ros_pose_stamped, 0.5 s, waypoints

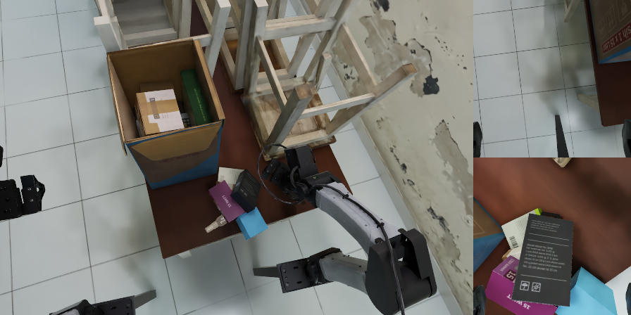R 288 -262 242, 39 9 -92, -59 -74 -32, 98. L 274 353 504, 46 1 -89, 1 -100 0, 98. Camera 61 13 1082, 35 -17 -92, -19 -97 11
right_pose: {position: {x: 0.2882, y: -0.2615, z: 0.2423}, orientation: {x: -0.918, y: 0.340, z: -0.170, w: 0.111}}
right_gripper: {position: 0.0982}
left_pose: {position: {x: 0.2737, y: 0.3532, z: 0.5043}, orientation: {x: -0.972, y: -0.004, z: -0.235, w: 0.002}}
left_gripper: {position: 0.0982}

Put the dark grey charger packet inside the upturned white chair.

right_pose: {position: {x: 0.2939, y: -0.2143, z: 0.1185}, orientation: {x: -0.879, y: 0.433, z: -0.138, w: 0.144}}
